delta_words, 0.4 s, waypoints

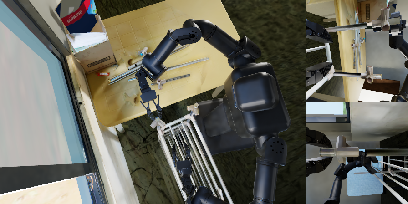R 16 1106 206, 35 18 -92, 94 -3 35, 23. L 148 1285 82, -13 19 97, 99 0 13, 50. Camera 1382, 0 97 25, 100 0 0

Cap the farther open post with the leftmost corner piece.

R right 1 down 5 near 1 tipaway 0 close 23 L right 0 tipaway 0 close 1
